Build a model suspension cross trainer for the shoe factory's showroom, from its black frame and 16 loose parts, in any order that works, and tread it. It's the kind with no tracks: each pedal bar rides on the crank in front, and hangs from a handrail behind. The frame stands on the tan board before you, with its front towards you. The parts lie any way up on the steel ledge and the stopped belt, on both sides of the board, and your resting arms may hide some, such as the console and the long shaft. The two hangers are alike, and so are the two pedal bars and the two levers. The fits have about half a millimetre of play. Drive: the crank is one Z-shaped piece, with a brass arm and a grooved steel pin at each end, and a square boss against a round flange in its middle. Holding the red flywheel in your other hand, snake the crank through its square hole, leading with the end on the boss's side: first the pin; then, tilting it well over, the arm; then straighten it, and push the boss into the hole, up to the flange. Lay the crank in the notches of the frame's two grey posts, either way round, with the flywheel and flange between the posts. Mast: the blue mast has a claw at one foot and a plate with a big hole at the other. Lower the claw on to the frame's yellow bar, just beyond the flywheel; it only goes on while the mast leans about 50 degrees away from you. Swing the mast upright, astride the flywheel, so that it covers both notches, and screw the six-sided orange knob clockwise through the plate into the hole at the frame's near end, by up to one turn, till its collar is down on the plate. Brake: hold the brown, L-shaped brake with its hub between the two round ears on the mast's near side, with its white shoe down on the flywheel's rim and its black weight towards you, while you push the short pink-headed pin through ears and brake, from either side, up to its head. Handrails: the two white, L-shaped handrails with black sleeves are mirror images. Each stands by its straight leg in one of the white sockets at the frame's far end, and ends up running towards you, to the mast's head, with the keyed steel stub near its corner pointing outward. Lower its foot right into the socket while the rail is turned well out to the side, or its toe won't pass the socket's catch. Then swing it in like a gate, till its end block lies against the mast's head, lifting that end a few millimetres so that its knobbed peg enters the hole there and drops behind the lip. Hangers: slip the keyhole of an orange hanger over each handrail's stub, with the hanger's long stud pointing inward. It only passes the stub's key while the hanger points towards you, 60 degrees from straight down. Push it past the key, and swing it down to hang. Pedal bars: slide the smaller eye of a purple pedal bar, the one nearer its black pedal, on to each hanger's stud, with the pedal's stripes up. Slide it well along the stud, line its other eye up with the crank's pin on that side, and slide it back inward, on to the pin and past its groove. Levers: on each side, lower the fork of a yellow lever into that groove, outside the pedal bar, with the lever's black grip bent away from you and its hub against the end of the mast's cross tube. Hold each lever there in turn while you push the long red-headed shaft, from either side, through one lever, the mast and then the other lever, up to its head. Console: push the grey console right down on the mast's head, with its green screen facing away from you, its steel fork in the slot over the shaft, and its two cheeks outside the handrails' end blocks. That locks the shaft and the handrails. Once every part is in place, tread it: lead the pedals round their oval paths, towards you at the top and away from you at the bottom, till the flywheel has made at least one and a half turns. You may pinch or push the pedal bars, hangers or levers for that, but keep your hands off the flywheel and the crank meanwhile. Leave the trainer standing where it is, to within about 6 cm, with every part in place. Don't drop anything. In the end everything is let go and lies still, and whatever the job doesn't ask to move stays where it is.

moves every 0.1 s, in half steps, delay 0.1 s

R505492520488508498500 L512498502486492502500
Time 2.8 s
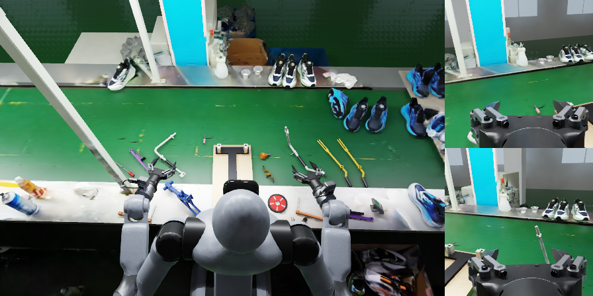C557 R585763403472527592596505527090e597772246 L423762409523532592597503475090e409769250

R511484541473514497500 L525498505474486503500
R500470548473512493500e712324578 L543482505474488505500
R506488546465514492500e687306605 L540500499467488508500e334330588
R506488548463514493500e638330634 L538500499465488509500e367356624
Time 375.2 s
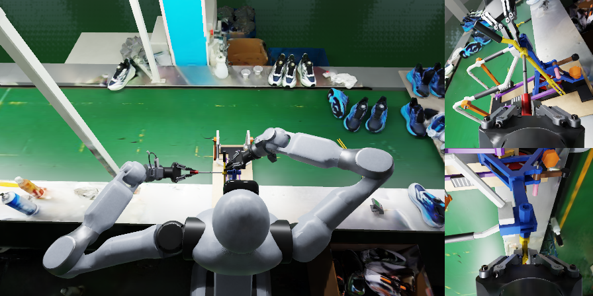C557 R493761387430571493495486401010e620678347 L464762388574558533501549413017e367713280

L516500498
L512498498
L510500499
L510500499
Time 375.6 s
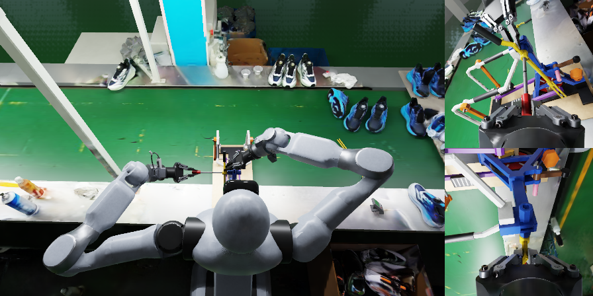C557 R493761387430571493495486401010e620678347 L466762388574558533501549413017e367713281

L510500499
L510500499
L510500499
L508500499
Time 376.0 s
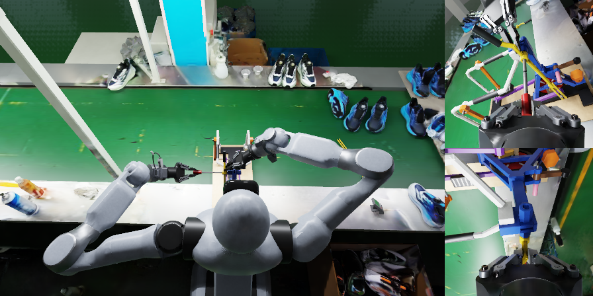C557 R493761387430571493495485401010e620678347 L468762388575558533501549413017e367713282

L514500498
L520500499
L522500499
L522500499
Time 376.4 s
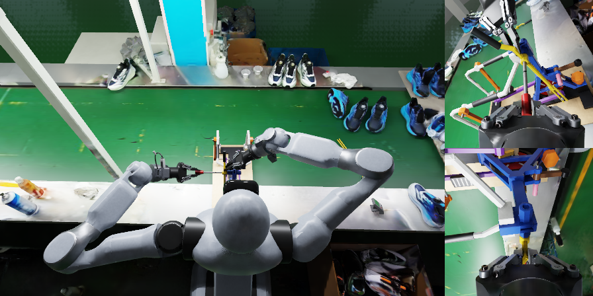C557 R493761387430571493495485401010e620678347 L470762388575558533501549413017e366713283

L522500499
L522500499
L522498499
L522498497
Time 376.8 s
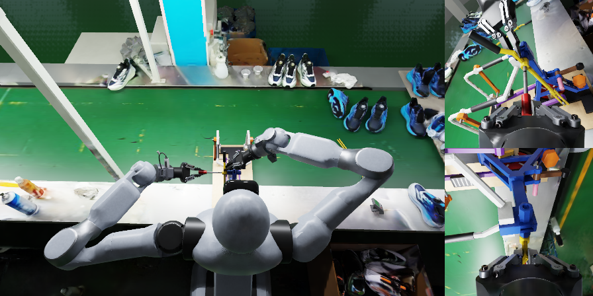C557 R493761387430571493495485401010e620678347 L475762388574558533501549413017e366712286

L524500497
L524500499
L522500497
L518498498
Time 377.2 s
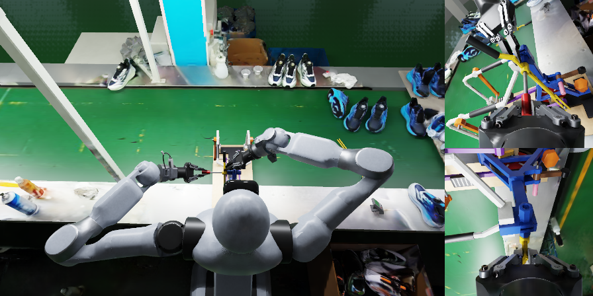C557 R493761387430571493495485401010e620678347 L478762388574558533501549413017e366712289

L518498498
L522496497
L526496497
L526496497
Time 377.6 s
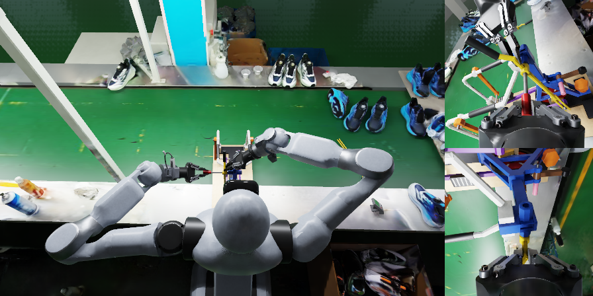C557 R493761387430571494494486401010e620678347 L480763388574559534501549413017e365712290

L522496495
L517496494
L515496494
L515496494
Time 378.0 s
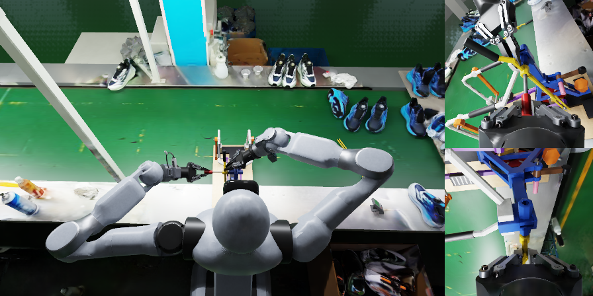C557 R493761388430571494494486401010e620678347 L481763389574559534501549413017e365712291

L515496494
L515496494
L515496494
L515496494
L515496494
L515496494
L515496494
L515496494
L515496494
R500500498 L511496495
R502500498 L507496495
R504500499 L503496494
R506500499 L501496494
R506500501 L499498496
R508502501
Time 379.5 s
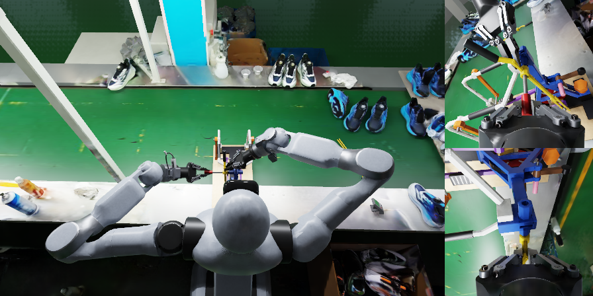C557 R493761387430571494495486401010e620679346 L481762388574558533501549413017e365712291

R508502501
R508502501
R506502501
R506502501
R506502501
R506502501
R506502501
R506502501
R506502501
R506502501
R506502501
R506502501
R506502501
R504502501500500498514
R502502502500500498513
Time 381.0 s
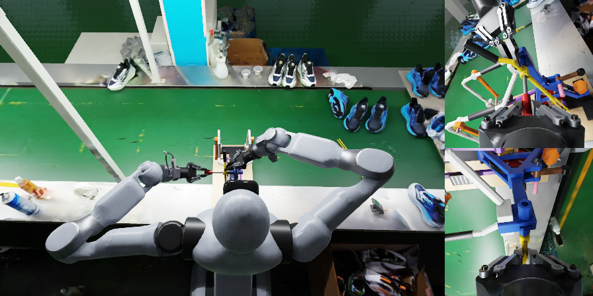C557 R493761387429571493495486401010e620679346 L481762388575558533501549413016e365712291

R502502502500502498510
R503502510
R514494512
R522486513
